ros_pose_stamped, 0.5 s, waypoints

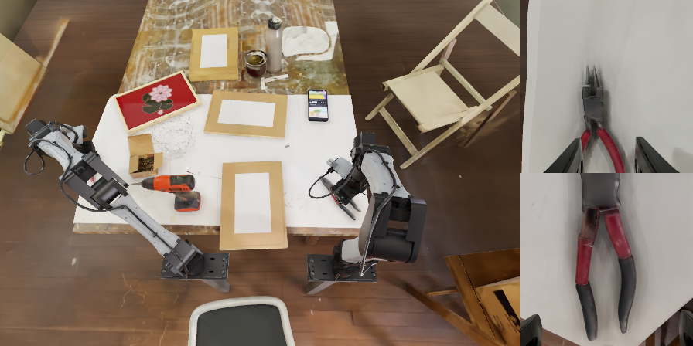R 228 -265 71, 1 -1 -100, 61 -79 1, 85. L 365 639 65, 36 5 -93, 26 -97 5, 33. Camera -148 2 933, 46 3 -89, 2 -100 -2
right_pose: {position: {x: 0.2276, y: -0.2652, z: 0.0711}, orientation: {x: 0.947, y: 0.322, z: 0.003, w: 0.004}}
right_gripper: {position: 0.0855}
left_pose: {position: {x: 0.3645, y: 0.6391, z: 0.0648}, orientation: {x: -0.974, y: -0.131, z: -0.187, w: 0.002}}
left_gripper: {position: 0.0335}

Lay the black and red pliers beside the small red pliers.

right_pose: {position: {x: 0.2262, y: -0.2631, z: 0.0671}, orientation: {x: 0.944, y: 0.331, z: -0.005, w: 0.000}}
right_gripper: {position: 0.0862}
left_pose: {position: {x: 0.3677, y: 0.6438, z: 0.0946}, orientation: {x: -0.969, y: -0.127, z: -0.209, w: 0.021}}
left_gripper: {position: 0.0332}
